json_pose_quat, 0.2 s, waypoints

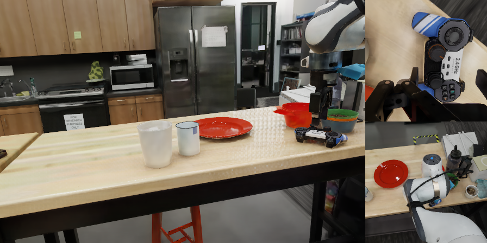R 394 -176 73, 0 0 -100, -21 98 0, 77. Camera 3 605 314, 80 -53 -27, -57 -82 -7
{"arm": {"position": [0.394, -0.176, 0.073], "rotation": [0.002, -0.103, 0.995, 0.000], "gripper": 0.077}}

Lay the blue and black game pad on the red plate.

{"arm": {"position": [0.395, -0.176, 0.050], "rotation": [-0.001, -0.105, 0.995, -0.002]}}
